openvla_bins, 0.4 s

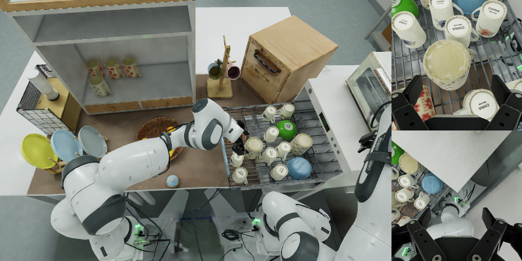R 591 98 700, 0 49 87, 72 61 -34, 88. L 236 61 953, 64 43 63, -14 88 -46, 88. Camera 1090, 0 -49 -87

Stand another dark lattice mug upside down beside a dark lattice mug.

128 128 128 128 128 128 255 128 128 128 128 128 127 255
